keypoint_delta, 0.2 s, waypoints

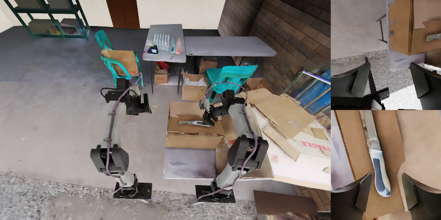R 244 681 467, -63 72 28, 27 -13 95, 63. L -128 607 461, 39 79 47, 92 -37 -13, 86. Camera 958, 0 79 62, 100 0 0

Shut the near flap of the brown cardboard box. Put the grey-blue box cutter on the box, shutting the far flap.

R540461452497504505505481529 L500500500504498500496502500
